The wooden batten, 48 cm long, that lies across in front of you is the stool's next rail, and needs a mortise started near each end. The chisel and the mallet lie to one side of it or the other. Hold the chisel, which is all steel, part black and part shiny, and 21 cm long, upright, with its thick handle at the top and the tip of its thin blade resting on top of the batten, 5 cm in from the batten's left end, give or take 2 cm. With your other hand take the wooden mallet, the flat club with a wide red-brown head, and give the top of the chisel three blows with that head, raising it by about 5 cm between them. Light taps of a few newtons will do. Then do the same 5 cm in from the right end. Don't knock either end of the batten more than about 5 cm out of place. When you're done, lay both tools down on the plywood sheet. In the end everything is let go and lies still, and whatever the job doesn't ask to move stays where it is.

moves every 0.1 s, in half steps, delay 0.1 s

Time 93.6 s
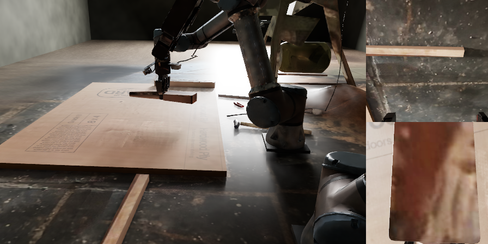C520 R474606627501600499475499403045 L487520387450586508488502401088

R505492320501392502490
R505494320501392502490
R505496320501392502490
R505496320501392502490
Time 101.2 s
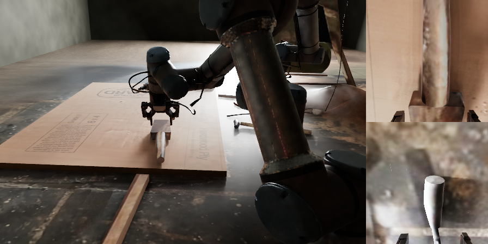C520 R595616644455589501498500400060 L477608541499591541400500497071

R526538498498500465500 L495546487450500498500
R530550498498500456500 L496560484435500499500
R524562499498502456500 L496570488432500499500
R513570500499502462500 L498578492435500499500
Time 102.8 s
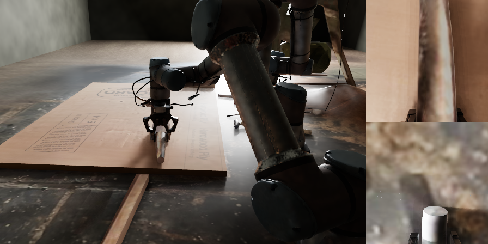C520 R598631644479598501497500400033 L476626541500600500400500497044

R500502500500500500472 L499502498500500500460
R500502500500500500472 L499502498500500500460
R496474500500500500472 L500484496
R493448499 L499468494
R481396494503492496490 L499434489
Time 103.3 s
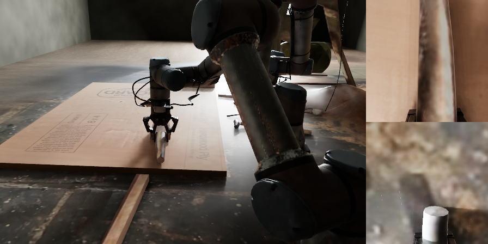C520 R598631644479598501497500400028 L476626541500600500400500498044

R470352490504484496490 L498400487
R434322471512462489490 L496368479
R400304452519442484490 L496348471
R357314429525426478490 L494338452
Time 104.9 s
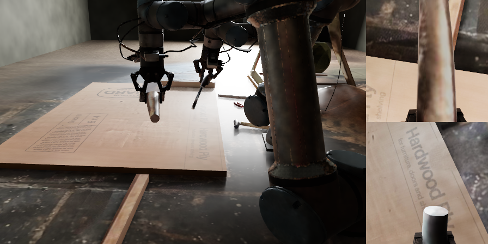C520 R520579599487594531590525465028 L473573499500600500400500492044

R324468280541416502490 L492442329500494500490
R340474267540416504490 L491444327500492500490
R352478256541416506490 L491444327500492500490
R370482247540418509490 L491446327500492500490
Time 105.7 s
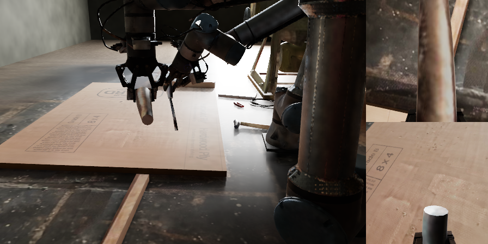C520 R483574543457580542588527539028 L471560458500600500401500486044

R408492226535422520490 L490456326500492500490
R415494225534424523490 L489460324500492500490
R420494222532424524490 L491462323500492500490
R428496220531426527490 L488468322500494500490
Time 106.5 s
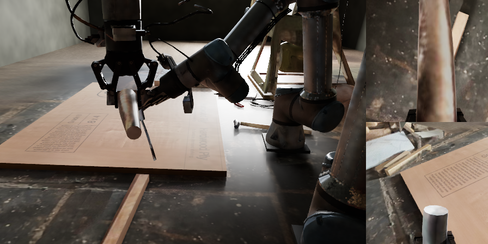C520 R462573477421558522540522589028 L467551416500600500402500481044

R465500213519432533490 L486490321500492500490
R473500211515432535490 L486494321500492500490
R479500210514434536490 L484498322501492502490
R483502210510436538490 L482502323501494502490
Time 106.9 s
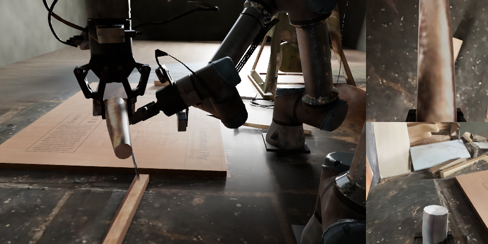C520 R457573443411545502511517598028 L465550395501600500402501478044

R488504210507436537490 L481506321498494501490
R489508212506442535490 L480512324
R492514213503446532490 L480516324
R492520235503462523490 L482524336
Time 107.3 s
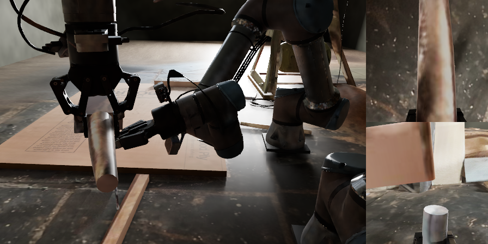C520 R455573409408532479482513598028 L463551373500600500403500476044

R494528257501474515490 L483528352
R496536305500486509490 L487532381
R497544344500494504490 L490534404
R499546391 L493530432
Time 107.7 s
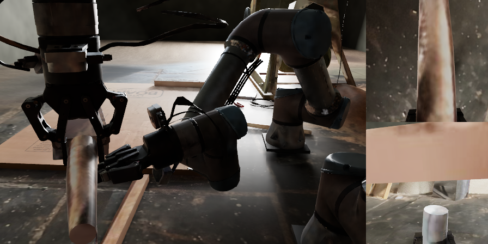C520 R453576379409525467469511594028 L461554356500600500403500475044

R499544427 L495526451
R500534455 L498518470
R501524475 L500512482
R502514486 L502506490
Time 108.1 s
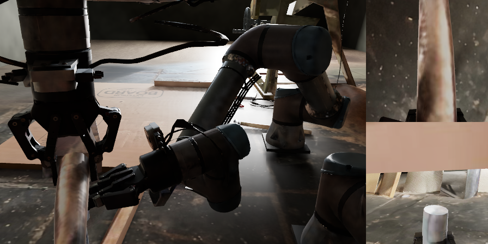C520 R453580369409524467468511594028 L460558349500600500403500475044

R503508492 L502504495
R502506495 L501502497
R502504495
R501504497
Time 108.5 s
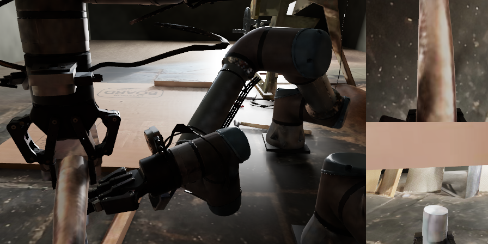C520 R453581368409524467468511594028 L460558348500600500403500475044

R501502497
R501502497
R501502497
R501502497
R501502497
R501502497
R503502496
R502502499
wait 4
R500502500
R500504500
R500504500
R500506500
R500506500
R500504500
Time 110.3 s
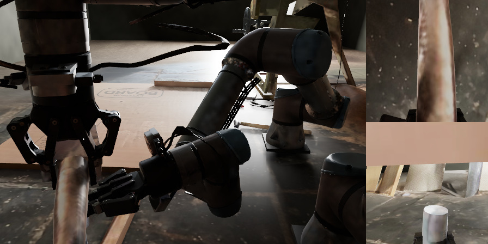C520 R453582368409524467468511594028 L460558348500600500403500475044

R500506500
R500506500
R500506500
R500506500
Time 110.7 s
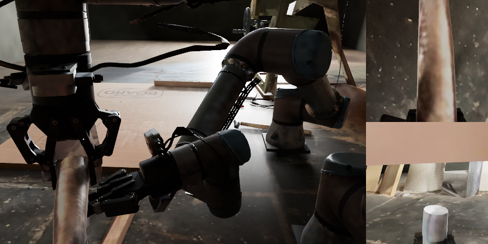C520 R453582368409524467468511594028 L460558348500600500403500475044

R500506500
R500506500
R500506500
R500506500
R500506500
R500506500
R500504500
R500504500
R500504500
R500504500
R500504500
R500504500 L501526497497500499490
R500504500 L501552497493500499490
R500504500 L501576497487500497490
R500504500 L501592497485500496490
R500504500 L502574499487500497490
R500504500 L502552499492500497490
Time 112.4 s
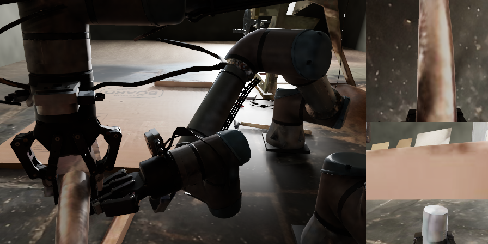C520 R453582368409524467468511594028 L460565348501600496403500475044

R500504500 L502532499
R500504500 L500518500
R500504500 L500510500
R500504500 L500506500
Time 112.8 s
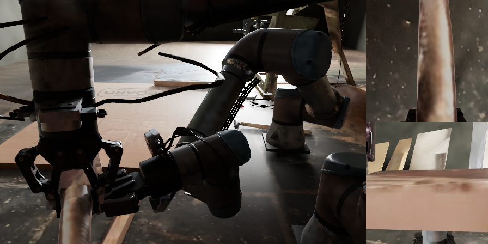C520 R453582368409524467468511594028 L460570348501600493403499475044

R500506500 L502506499
R500506500 L502506499
R500506500 L502504499
R500506500 L502504499
R500506500 L502504499
R500506500
R500504500
R500504500
R500504500
R500504500 L500466500
R500504500 L500430500
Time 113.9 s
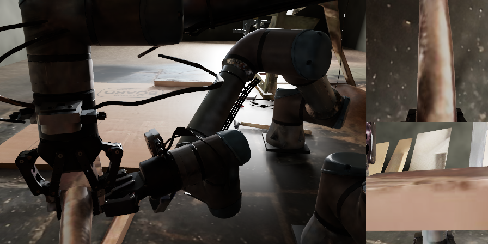C520 R453582368409524467468511594028 L460571348502600493403500475044

R500504500 L500398500
L498372501
L498394501
L498422501
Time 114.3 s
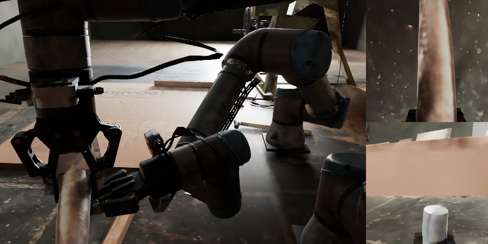C520 R453582368409524467468511594028 L460562348503600493403501475044

R500502500 L498488501496500502490
L498542501
L498584501492500502490
L500610500491500500490
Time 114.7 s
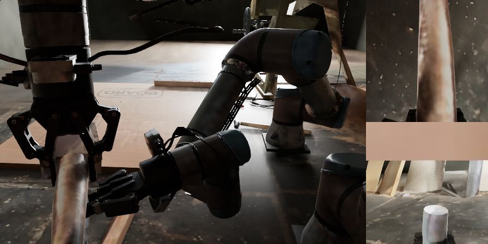C520 R453582368409524467468511594028 L460558348502600492403500475044

L500590500493500499490
L500564500
R500500500 L500534500
L498516501
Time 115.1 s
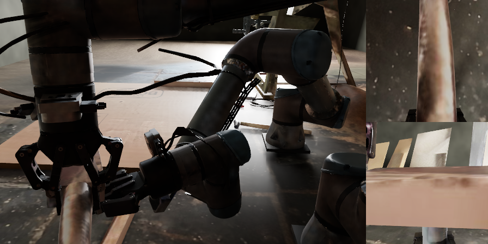C520 R453582368409524467468511594028 L460569348503599489403500475044

L498506501
hold
L498466501
L498430501
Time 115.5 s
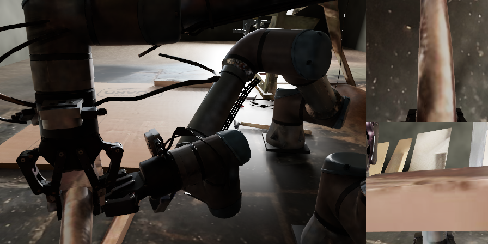C520 R453582368409524467468511594028 L460571348503599489403500475044

L498396501
L497372499
L497394499
L500424500
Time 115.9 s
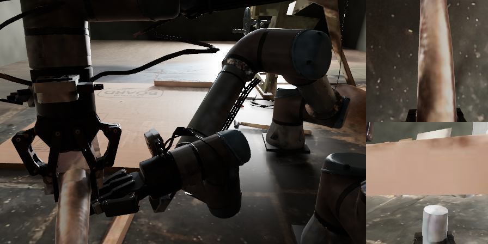C520 R453582368409524467468511594028 L460562348503599489403500475044

L500488500496500502490
L500542500
L500584500492500502490
L500610500491500500490
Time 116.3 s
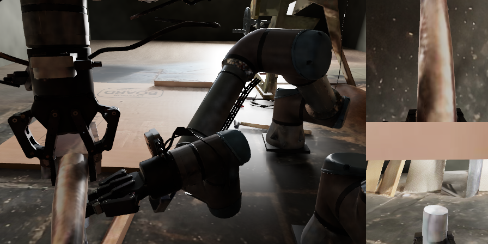C520 R453582368409524467468511594028 L460558348503599488403500475044

L500590500491500500490
R500500500 L500564500
L500536500
L499516498
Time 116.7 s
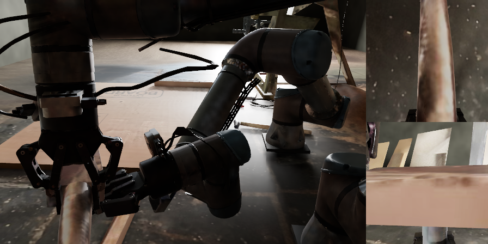C520 R453582368409524467468511594028 L460569348503599484403499475044

L499506498
hold
R500498500
hold
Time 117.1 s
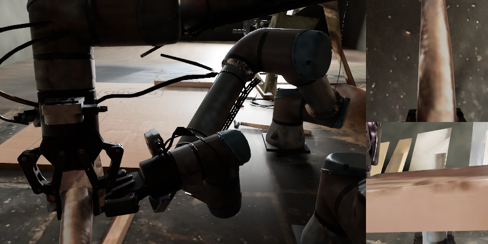C520 R453582368409524467468511594028 L460571347503599483403499475044

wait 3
L498470501
L498442501
R500482500 L499412503
R501464502 L499390503
R505444527 L503388528
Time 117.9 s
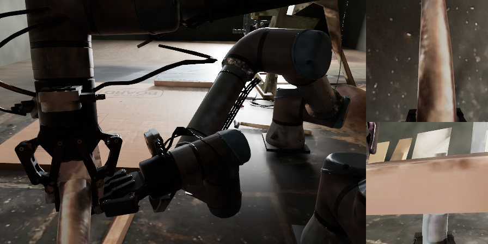C520 R453582368409524467468511594028 L460566347504599483403499475044

R508424552500502500490 L507394553
R512436599 L510422600501502502490
R516454642500504500490 L515448640501504502490
R520470672501506502490 L519472670
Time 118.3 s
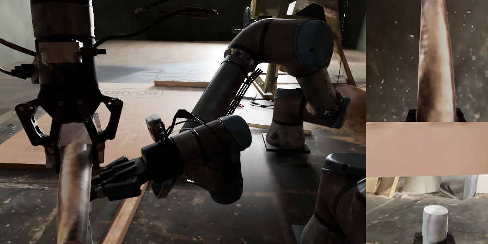C520 R454576373409525467469510594028 L461554353503599483403499475044

R523484692499506503490 L521488689501506502490
R525490700499506503490 L524500698500506500490
R527494704498506501490 L524506703500508500490
R528496706498506501490 L525508705500508500490
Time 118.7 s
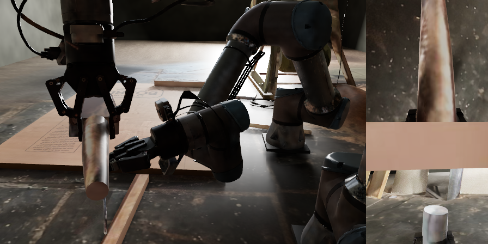C520 R456575395408525469471510595028 L463551375503599484403499477044

R529498707498506501490 L525508705500508500490
R529498707498506501490 L525508705500506500490
R529498707499506503490 L527508704500506500490
R529498707499506503490 L525508705500506500490
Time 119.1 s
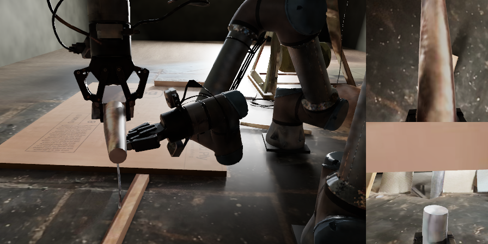C520 R459575420408525472473510596028 L465552399502599483402499481044

R529498707499506503490 L523508706500506500490
R527506690 L522514690500506500490
R525512673501504502490 L520522673
R521522639 L518532641
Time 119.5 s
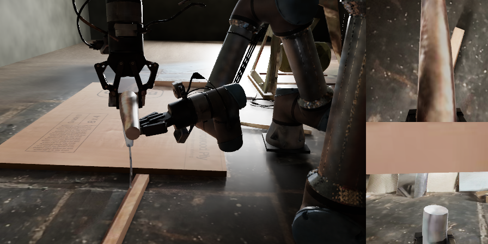C520 R462576444407525474476510596028 L468553423502599483401499483044

R517530613501504502490 L515540614500504500490
R514532580 L510540582
R509532558 L506540560
R505524536 L506532538
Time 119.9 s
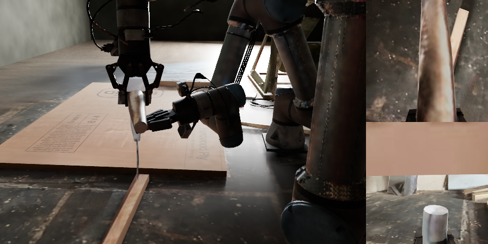C520 R464580459406525475477510597028 L470557438502599483401499485044

R502514521 L503522523
R501506511 L502514513
R501502506 L501508506
L502506504
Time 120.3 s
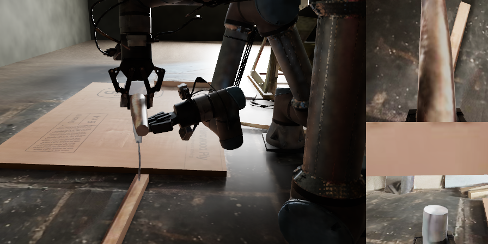C520 R465583462406525476477509597028 L470560441502599483401499485044

L501504502
R499496503
R498496501
R498496501
R500496500
R500496500
R500496500
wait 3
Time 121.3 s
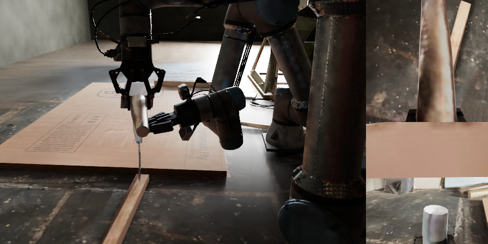C520 R465583462406525476477510597028 L470561442502599483401499485044

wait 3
R500500500
hold
R500504500
R500506500
R500508500
R500510500
R500510500
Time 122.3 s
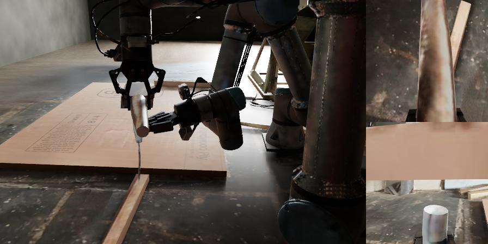C520 R465583463406524476477510597028 L470561442502599483401499485044

R500510500
R500510500
R500508500
R498508501
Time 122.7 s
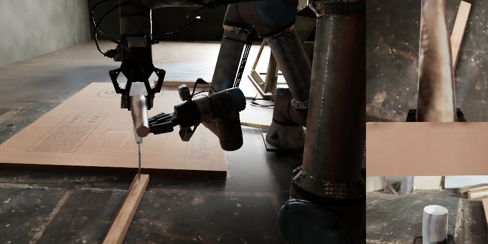C520 R465583463406524476477510597028 L470561442502599483401499485044

R498508501
R498508501
R499508498
R500508500
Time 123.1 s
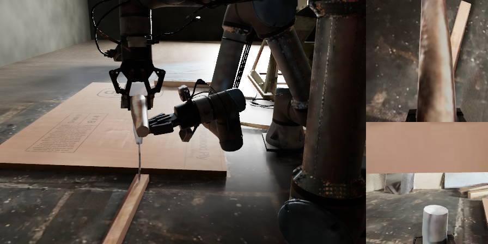C520 R465584463406524476477510597028 L470561442502599483401499485044

R500506500
R500506500
R500506500
R500506500
R500506500
R500506500
R500506500
R499508498 L500526500498500501490
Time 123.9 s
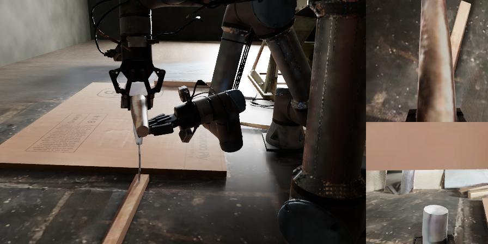C520 R465584463406524476477510597028 L470561442502599483401499485044

R499506498 L500552500496500500490
R500506500 L502574499491500500490
R500506500 L502590499488500499490
R500506500 L502572499490500498490
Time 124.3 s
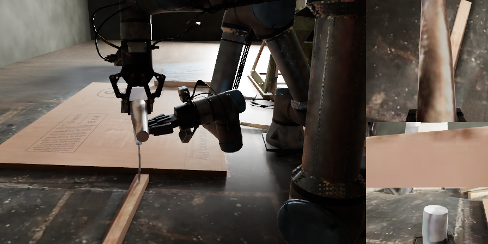C520 R465584463406524476477510597028 L470565442501598482401499485044

R500506500 L501552497493500499490
R500504500 L501532497
R500504500 L501518497
R500504500 L502510499
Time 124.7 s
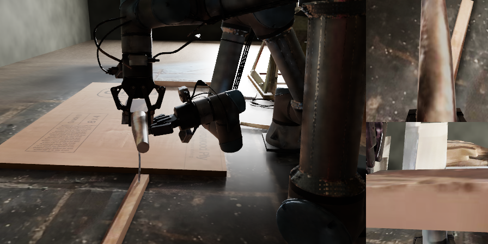C520 R465584463406524476477510597028 L470572442502598479401498485044

R500504500 L502508499
R500504500 L502506499
R500504500 L502504499
R500504500
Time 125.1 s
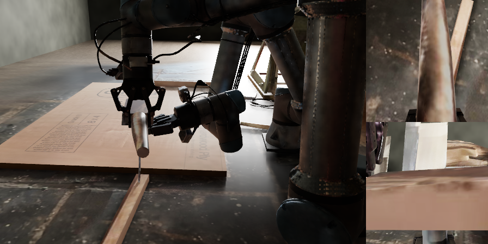C520 R465584463406524476477510597028 L470573442502598478401498485044

R500504500
hold
L500466500
L500430500
L500398500
L498372501
L498396501
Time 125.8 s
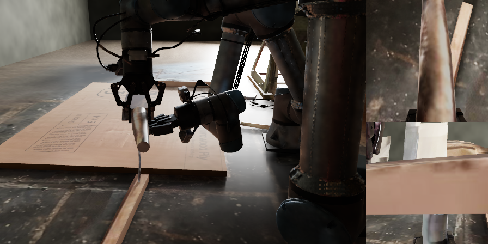C520 R465584463406524476477510597028 L470567441502597477401499485044

R500502500 L498424501
L498488501498500501490
L498544501
L498584501494500501490
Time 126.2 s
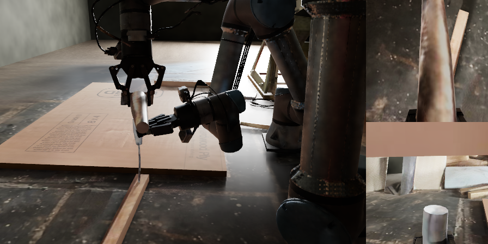C520 R465584463406524476477510597028 L470559441502597477401499485044

L500614500491500500490
L500592500493500499490
L500564500
L500536500
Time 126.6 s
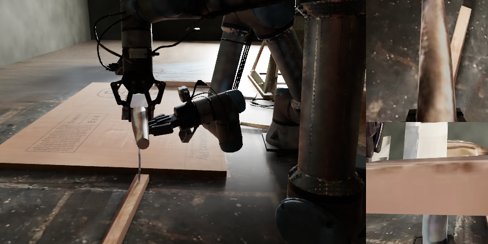C520 R465584463406524476477510597028 L470570441502597474401499485044

L498516501
L498506501
hold
L500464500
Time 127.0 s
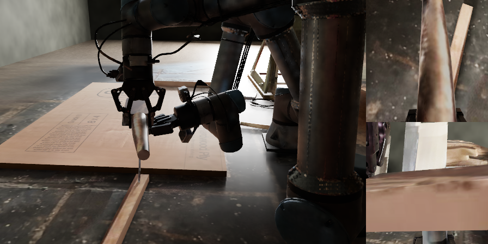C520 R465584463406524476477510597028 L470573441503596474401499485044

L500428500
L500396500
L498370501
L498392501
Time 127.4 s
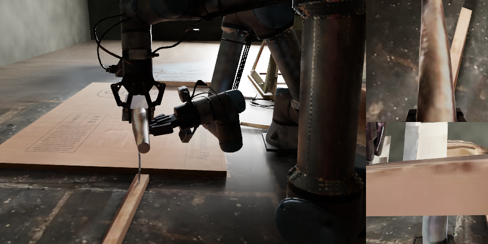C520 R465584463406524476477510597028 L470568441503596473401499485044

L498422501
L498486501498500501490
L500542500496500502490
L500582500494500501490
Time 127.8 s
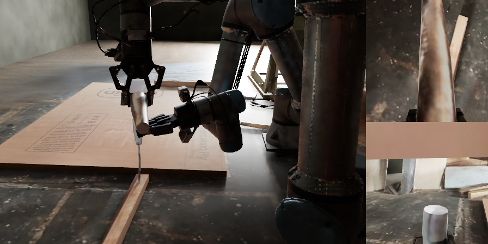C520 R465584463406524476477510597028 L470559441503596473401499485044

L500610500491500500490
L500588500493500499490
L499560498
L500532500
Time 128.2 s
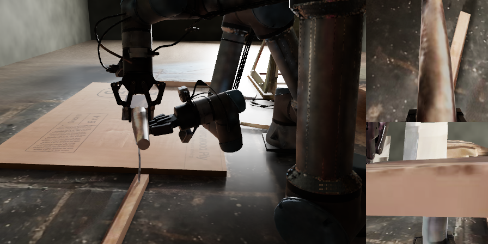C520 R465584463406524476477510597028 L470570441503595470401499485044

L498514501
L500506500
hold
hold
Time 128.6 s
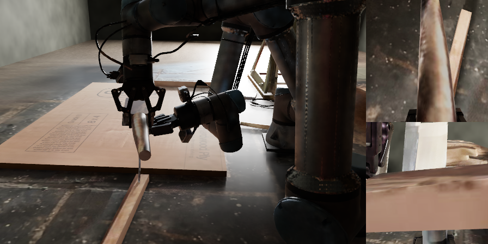C520 R465584463406524476477510597028 L470573441503595469401499485044

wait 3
L498476501
L497454504
R500472504 L494418514501494502490
R499442507 L490388525504490503490
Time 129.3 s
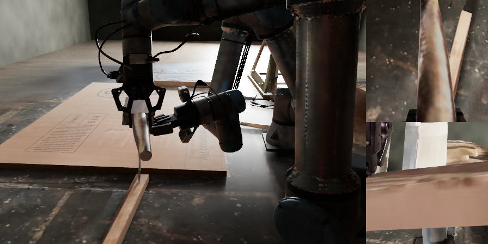C520 R465584463406524476477510597028 L470572441504595469401499485044

R493424557502508486490 L482380554506476504490
R489414606503516476490 L477384579507462505490
R485436656505528462490 L469410607509452504490
R482460691506536450490 L463434626509446504490
